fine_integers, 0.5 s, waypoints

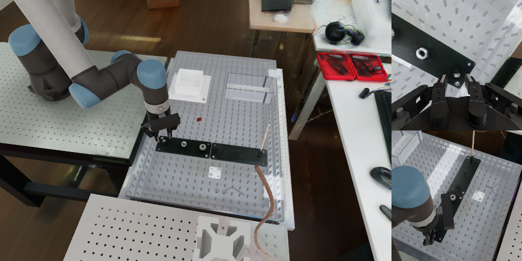R 558 -34 38, 1 0 -100, -67 -74 0, 34. Camera 896 -470 751, -27 56 -78, 90 43 0
55769,-3396,3753,29288,-11326,114,3378

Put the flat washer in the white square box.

55610,-3319,2409,29186,-11579,84,3404
